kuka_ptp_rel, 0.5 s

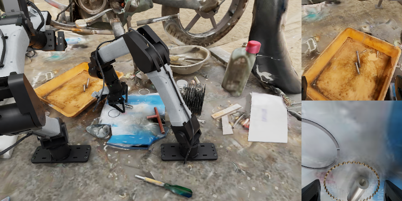R joints 50 124 92 -73 8 -34, 239 25 31, -5 -27 -96, 100 -9 -2, 68. L joints 17 53 66 -49 15 10, 278 272 304, 82 -2 -57, -1 -100 1, 98. Camera -448 -93 636, 76 0 -65, -1 -100 -1

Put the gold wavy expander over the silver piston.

R: PTP_REL {A1 -0.03, A2 0.44, A3 0.20, A4 0.04, A5 0.16, A6 -0.01}
R: GRIP(63.3)
